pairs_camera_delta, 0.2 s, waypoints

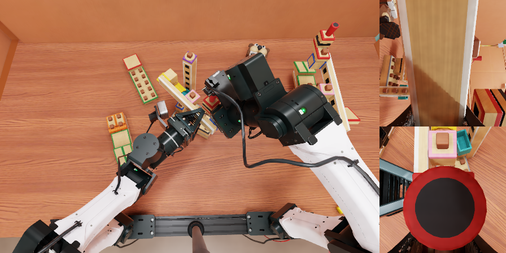R 74 -33 550, -35 -3 94, 73 -63 25, 30. L 29 -33 605, 73 -64 24, 0 -35 -94, 31. Camera 796, 0 -34 -94

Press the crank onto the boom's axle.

R: position x=+0 y=+1 z=+3 rotation rx=-0.2 ry=-0.2 rz=-0.5 grip=-30 | L: position x=+0 y=+0 z=+0 rotation rx=+0.1 ry=+0.0 rz=+0.0 grip=-31
